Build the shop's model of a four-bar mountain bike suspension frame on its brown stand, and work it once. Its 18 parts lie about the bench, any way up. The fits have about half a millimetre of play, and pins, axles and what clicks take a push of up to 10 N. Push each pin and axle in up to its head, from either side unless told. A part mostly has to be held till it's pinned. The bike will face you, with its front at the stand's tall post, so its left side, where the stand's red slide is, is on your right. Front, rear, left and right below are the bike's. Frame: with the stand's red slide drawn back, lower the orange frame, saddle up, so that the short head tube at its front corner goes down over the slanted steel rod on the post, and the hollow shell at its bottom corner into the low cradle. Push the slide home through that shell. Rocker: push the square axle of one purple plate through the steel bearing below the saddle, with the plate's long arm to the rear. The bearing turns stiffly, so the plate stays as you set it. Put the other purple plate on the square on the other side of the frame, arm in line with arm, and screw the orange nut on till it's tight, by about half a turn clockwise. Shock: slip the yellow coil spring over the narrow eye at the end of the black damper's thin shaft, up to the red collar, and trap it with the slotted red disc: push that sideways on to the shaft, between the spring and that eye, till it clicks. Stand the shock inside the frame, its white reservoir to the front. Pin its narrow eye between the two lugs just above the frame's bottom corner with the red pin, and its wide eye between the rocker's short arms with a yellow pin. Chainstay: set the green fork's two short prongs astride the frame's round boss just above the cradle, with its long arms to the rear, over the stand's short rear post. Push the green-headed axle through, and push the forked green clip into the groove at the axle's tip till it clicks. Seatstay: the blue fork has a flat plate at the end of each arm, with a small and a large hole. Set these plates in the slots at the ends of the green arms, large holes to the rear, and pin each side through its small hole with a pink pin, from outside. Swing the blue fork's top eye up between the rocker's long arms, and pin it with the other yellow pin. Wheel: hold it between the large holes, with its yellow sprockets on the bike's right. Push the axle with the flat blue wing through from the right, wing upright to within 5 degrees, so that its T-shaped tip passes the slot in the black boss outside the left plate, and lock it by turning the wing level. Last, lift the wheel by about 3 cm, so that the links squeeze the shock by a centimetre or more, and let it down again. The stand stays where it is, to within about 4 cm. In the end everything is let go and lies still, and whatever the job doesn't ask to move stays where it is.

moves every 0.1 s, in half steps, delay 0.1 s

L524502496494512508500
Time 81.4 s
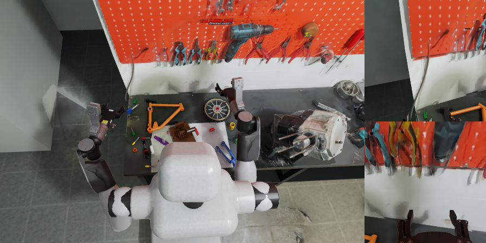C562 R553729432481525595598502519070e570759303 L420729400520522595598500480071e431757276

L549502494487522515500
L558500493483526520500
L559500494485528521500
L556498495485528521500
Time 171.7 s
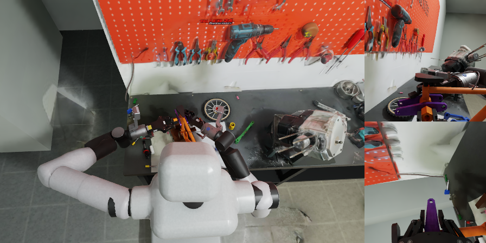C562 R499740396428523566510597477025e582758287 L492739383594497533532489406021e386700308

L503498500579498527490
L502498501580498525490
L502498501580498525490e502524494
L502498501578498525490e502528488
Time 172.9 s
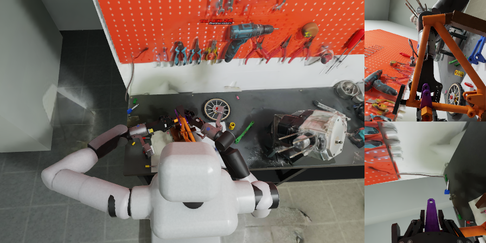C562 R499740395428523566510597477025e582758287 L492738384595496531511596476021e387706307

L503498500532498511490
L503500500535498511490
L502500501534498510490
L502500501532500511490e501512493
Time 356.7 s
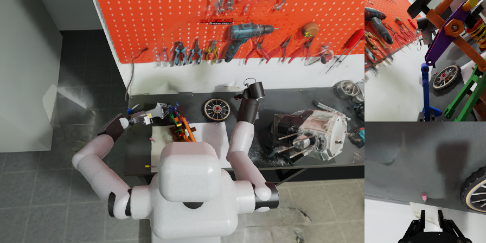C562 R584776442492586550403505475023e562738339 L485761416592503538528564428010e405718327

R516508503498498506500
R517508501 Le499510492
R517510501499500504500 Le499512492
R514506501e527496502
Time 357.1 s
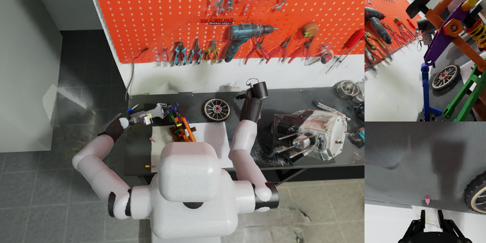C562 R586778443487587548404501473023e565737340 L485762416592503538528564428010e405719327

R512500502e523498501
R513504497
R505506497
R507504498
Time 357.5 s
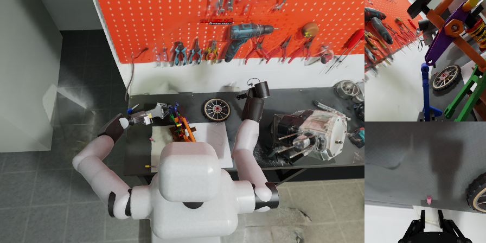C562 R587777443487586548404500474023e567736340 L485761416592503538528564428010e405720326

R506502499
R506502499
R507502498
R507502498
R504500498
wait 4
L500502500499500502491
L500502497
L500502497497500503491
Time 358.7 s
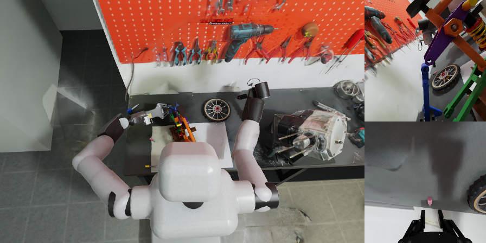C562 R588778443487587548403500474023e567737340 L485762416592503538528563428010e404720326

hold
L501502498
L502504494
L504506493
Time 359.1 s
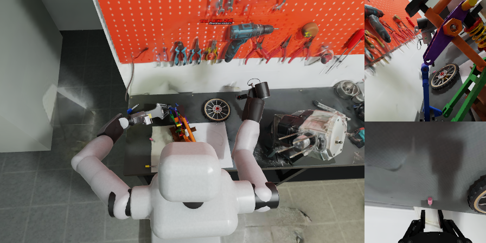C562 R588778443487587548403500474023e567737340 L485762416592505538527563427010e404719326

L504508493
L504508493
L502508491e497512487
L502510491e497514487
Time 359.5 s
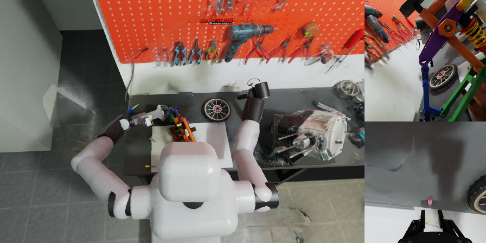C562 R588778443487587548403500474023e567737340 L486764414592505538527563427010e404720325

L502506494
L503504497
hold
hold
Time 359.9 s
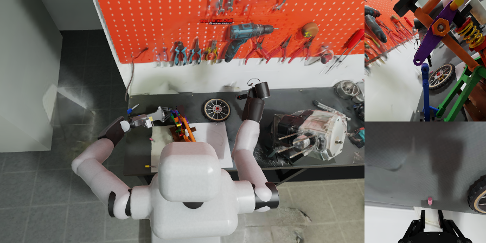C562 R588778443487587548403500474023e567736341 L487765413592505538527563427010e404722324

hold
R498516509499496502500
R499530514499494502500
R499528514499494502500
R499520514500494500500
R500512510
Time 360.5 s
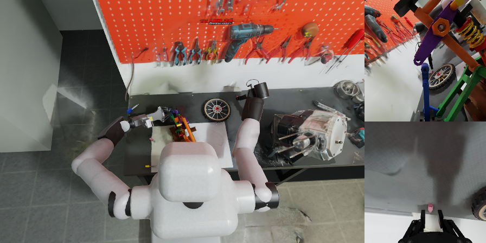C562 R588784445485587547405500469023e568734342 L486765413592505538527563427010e404722324

R496510507
R498510509
R495510509e512496502
R492510509e513496500
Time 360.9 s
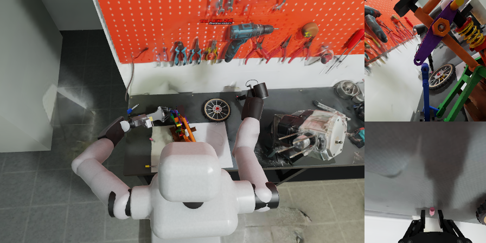C562 R587786447485587547405500469023e568733343 L486765413592505538527563427010e404722324

R502512504
R500510503500500500486
R499504504500500500487
R499500504500500500482
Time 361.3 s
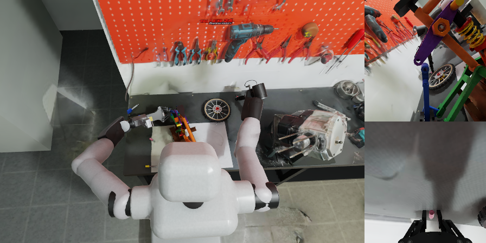C562 R587788447485587547405500469011e569733343 L486765413592505538527563427010e404722324

R499498504502500501489
R500498503502500501492
R500500503500500500492
R500500503500500500492
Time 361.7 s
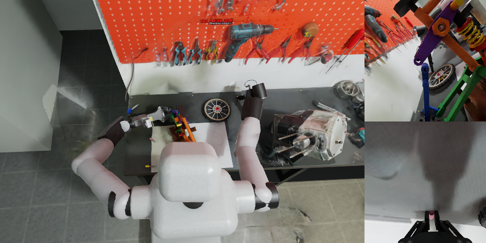C562 R587788448485587547405500469009e569733343 L486765413592505538527563427010e404722324

hold
hold
hold
R497468500503498500492
R494440501
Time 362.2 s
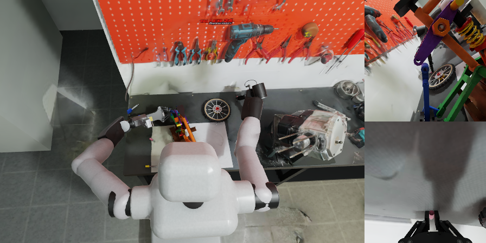C562 R587787448484587547405500469009e569733343 L486765413592505538527563427010e404722324

R474446494509486495492
R450466485518472491492
R437488476519468490492
R434494474519470490492
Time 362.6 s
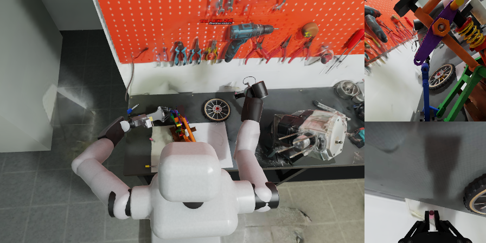C562 R579777446481583553411509455009e569739337 L486765413592505538527563427010e404722324

R432494475518470491492e512546448
R432496475518470491492e522540448
R448500472517470486492
R442500473519470490492
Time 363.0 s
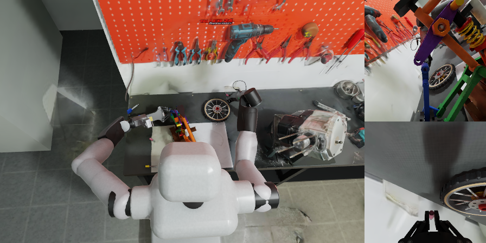C562 R566774441474576559424522438009e570747328 L486765413592505538527563427010e404722324

R438500475519470490492
R434502474518470491492e519522458
R432500475518468491492e523518462
R444504474517468488492
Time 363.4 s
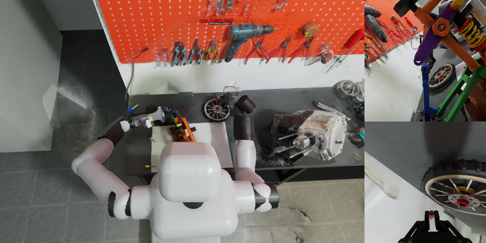C562 R553773437465569563442536427009e571752320 L486765413592505538527563427010e404722324

R439502476518470491492
R438502475519470490492
R436502473519470490492
R438502475518470491492
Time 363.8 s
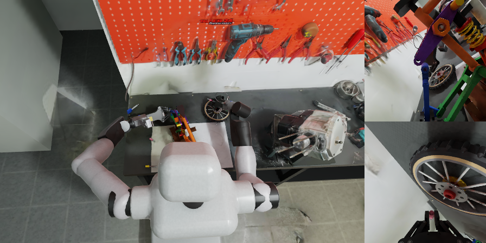C562 R542773433457564564459549423009e572754315 L486765413592505538527563427010e404722324

R438504475518470491492
R439504476518470491492
R438504475518470491492
R439504476520470491492
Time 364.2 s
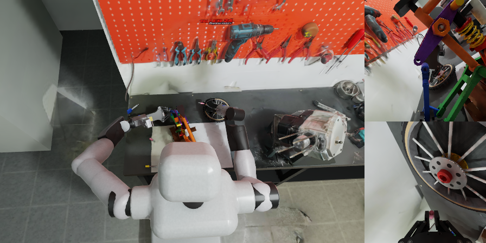C562 R527773428446558561483563425009e573756311 L486765413592505538527563427010e404722324

R438506475518470491492e492506488
R439510473518470491492e488504493
R440508479516472493492
R450512479514476493492
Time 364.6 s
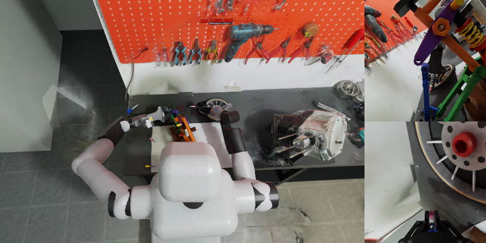C562 R517773424437554557501573432009e573756309 L486765413592505538527563427010e404722324

R460508485509482495492
R481506492505490497492
R484504494505492497492
R481506495505490497492e492502501
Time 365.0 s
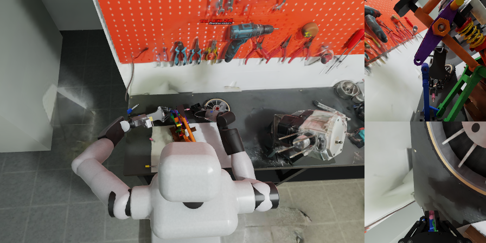C562 R510775421433552553511577437009e573756309 L486765413592505538527563427010e404722324

R479506493505490497492e490502500
R481502495506494499492
R483500496506494499492
R481504492504492498492
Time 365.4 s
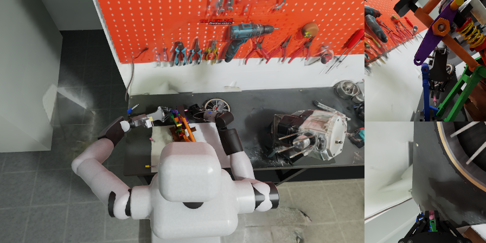C562 R506776420431551551517580442009e572756310 L486765413592505538527563427010e404722324

R482504493504492498492
R485502496503494500492
R493500499
hold
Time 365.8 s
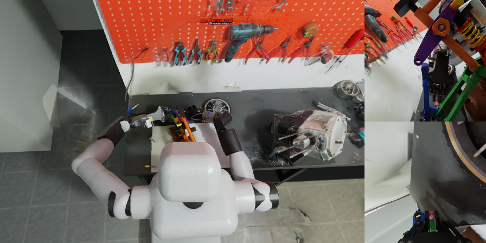C562 R504777419429551549520581444009e572756310 L486765413592505538527563427010e404722324

hold
hold
hold
L499498502
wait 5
L497498500503498500491
hold
hold
hold
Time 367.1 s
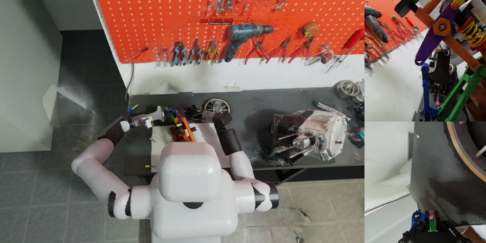C562 R504776419429551549520581444009e572756310 L486765413592504539528564428010e403722323

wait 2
R498502499
R497502497499500502492
R495502496
R495502496
R495502496
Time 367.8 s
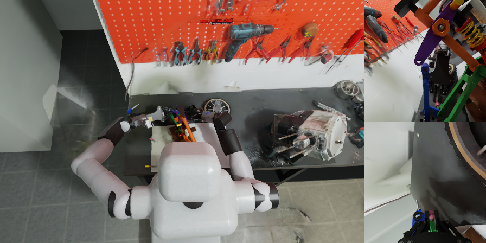C562 R503776419429551549519581444009e572756310 L486765413592504539528564428010e403722323

R494502498
R494502498
R495502496
R495500496
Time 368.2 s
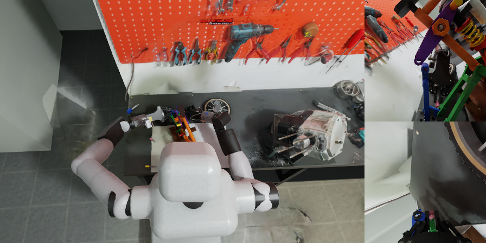C562 R502777419429551549519581444009e571756310 L486765413592505539528564428010e403722323

R493500496
R494502498
R494502498
R493502496
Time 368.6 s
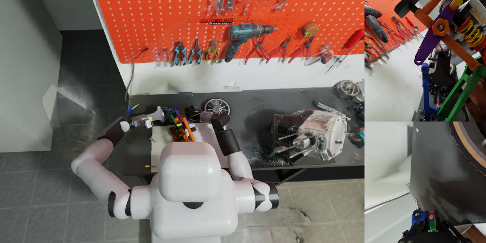C562 R501777418429551549519581444009e571757310 L486765413592505539528564428010e403722323

R493500496
R491500495e510498500
R493500496e510498500
R493500496
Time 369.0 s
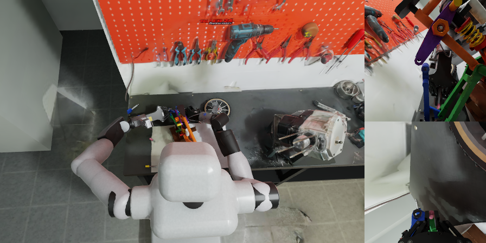C562 R500777418429551549519580444009e571757310 L486765413592504540528564428009e403722323

R491500495
R489500494
R489500494
R487498494
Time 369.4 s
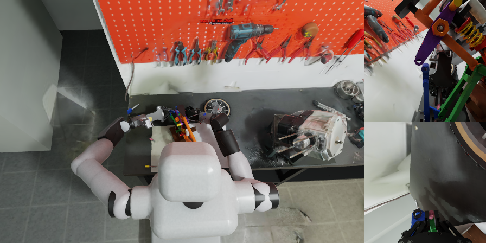C562 R500777418430551549519580444009e572757310 L486765413592504540528564428009e403722323

R487498494
R485498493
R485498493
R485498493
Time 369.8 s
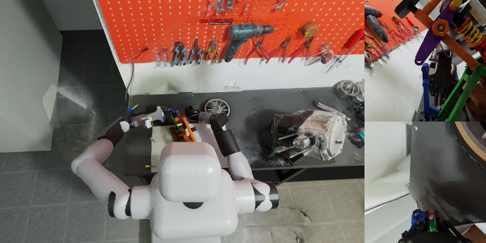C562 R499777418430551549519580444009e571757309 L486765413592504540528564428009e403722323

R489498494
R494500495
R494500495
R493498496
R493498496
R494500495
R494500495
R493498496502498501514
R493498496502498501511
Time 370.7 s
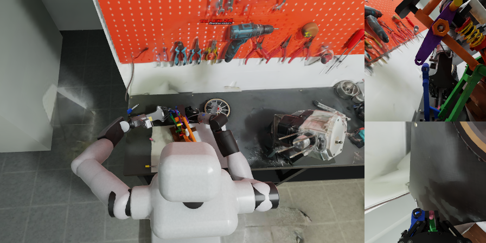C562 R499777418429551549519581444011e571757309 L486765413592504540528564428009e403722323

R495500496500498500508
hold
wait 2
R526486485501498498500
R545470470503498500500
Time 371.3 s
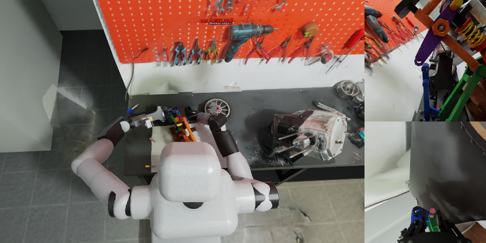C562 R498775415428550548520581445019e572757308 L486765413592504539528564428009e403722323

R546476476504500498500
R528492482517492496500
R517496483528484495500
R518504484529482493500
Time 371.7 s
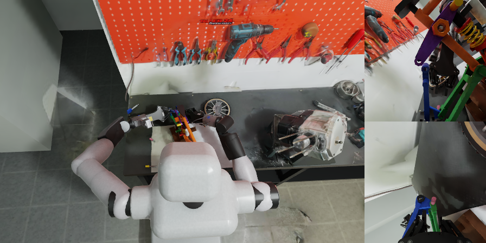C562 R503771412426546549523586454019e577757304 L486765413592504539528564428009e403722323

R516504487529482493500e525498482
R515504489529482493500e520498485
R513502490529484493500
R514504493530486491500
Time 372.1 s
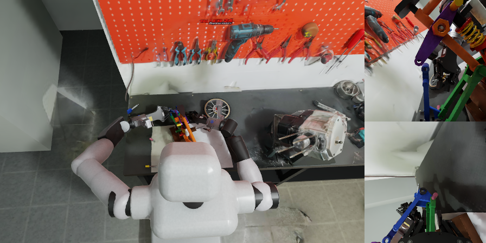C562 R506769409421537548533593482019e583756301 L486765413592504539528564428009e403722323

R512504492530484491500
R509504492530484491500
R509504495532486490500
R508504494532484490500
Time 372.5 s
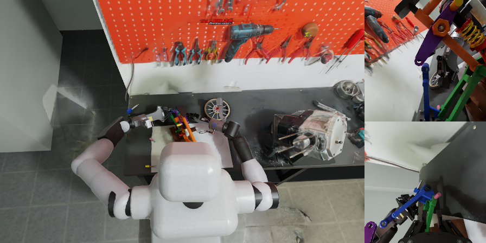C562 R507769407417530547538592510019e589754301 L486765413592504539528564428009e403722323

R507502495530484489500
R508500499530486489500
R506498499532486490500
R506502499532486490500
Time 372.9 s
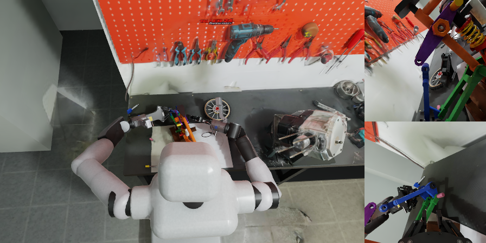C562 R507768406414525544542584535019e594751303 L486765413592504539528564428009e403722323

R504502501532486490500
R506500502533486488500
R505500504533486488500
R503500503533486488500
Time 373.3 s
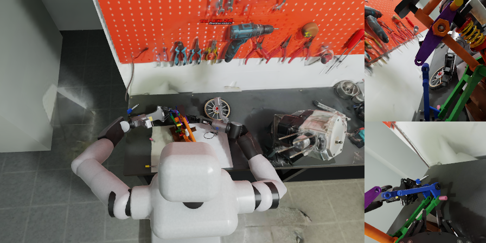C562 R507768406411521540542571556019e598748305 L486765413592504539528564428009e403722323

R503498503533488488500
R503498503531488487500
R502498504531486487500
R502498504533486488500
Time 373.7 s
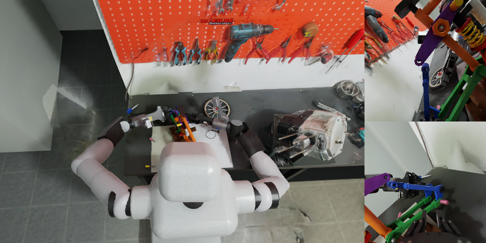C562 R507767406409519536541551576019e600745309 L486765413592504539528564428009e403722323

R502498507533486488500
R501498506531486487500
R501496506531486487500
R501496506533486488500
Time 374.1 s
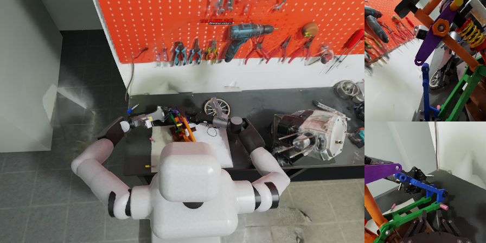C562 R506767406407519531535528589019e601743313 L486765413592504539528564428009e403722323

R501498506533486488500e492496519
R499498507531486487500
R495492509530486489500
R494492508530484489500
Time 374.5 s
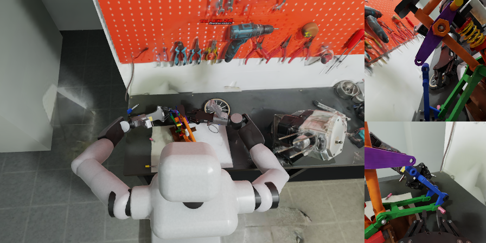C562 R506767407406521525526503596019e600741317 L486765413592504539528564428009e403722323

R494494508531484487500
R494494511531484487500
R492494509531484487500
R491494511531484487500
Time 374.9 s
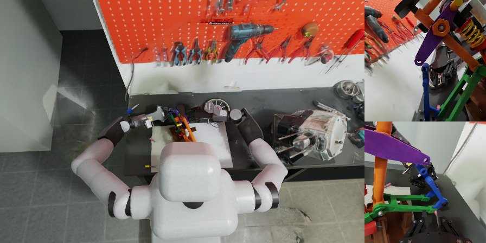C562 R504766408405526519512475596019e598739323 L486765413592504539528564428009e403722323

R491492511530482489500
R490492515530482489500
R489492517530484486500
R489490517528484485500
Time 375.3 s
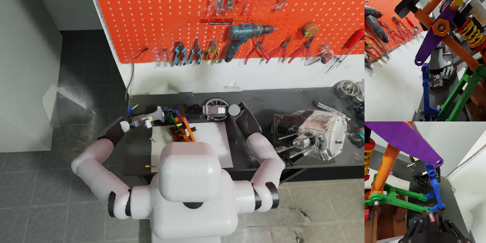C562 R503765411406531513497454589019e595736329 L486765413592504539528564428009e403722323

R489490517526484488500
R491492514519488493500
R491494511514490493500
R491496511514490493500
